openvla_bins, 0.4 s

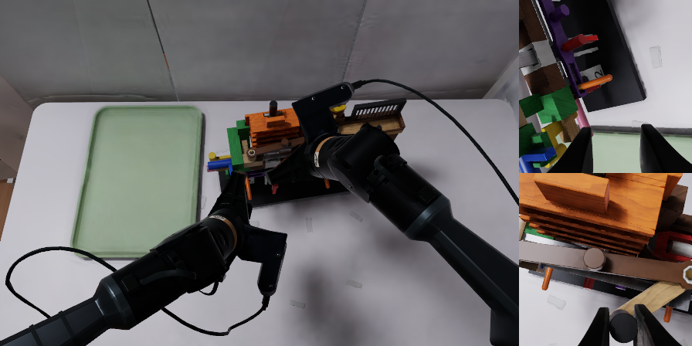R 72 -28 679, -20 -6 98, 91 -37 17, 13. L -31 71 674, 19 -10 98, -21 97 14, 27. Camera 864, 0 -41 -91

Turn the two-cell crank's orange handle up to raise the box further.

128 128 128 128 128 128 0 127 108 68 119 181 61 69
